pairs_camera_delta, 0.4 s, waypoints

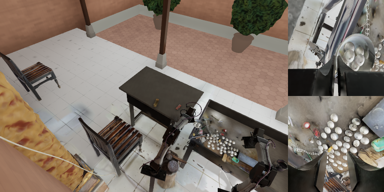R 842 395 1298, 30 31 90, 2 94 -33, 39. L 471 243 1501, 48 10 87, 87 -13 -47, 4. Camera 1379, 0 -69 -72

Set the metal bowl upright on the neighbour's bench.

R: position x=+49 y=+36 z=-22 rotation rx=-4.7 ry=+5.8 rz=+0.8 grip=+3 | L: position x=-31 y=-39 z=-3 rotation rx=+3.7 ry=+1.1 rz=-2.3 grip=-4
